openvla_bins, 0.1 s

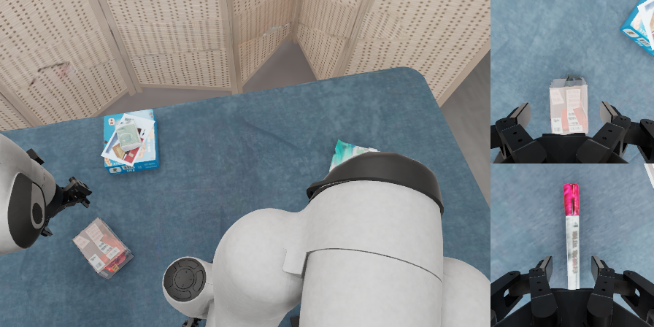R -97 327 926, 0 43 90, -36 84 -41, 48. L -383 116 852, 0 42 91, 73 -62 28, 85. Camera 999, 0 -43 -90

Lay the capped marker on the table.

128 123 117 128 128 128 145 128 128 128 128 128 128 255
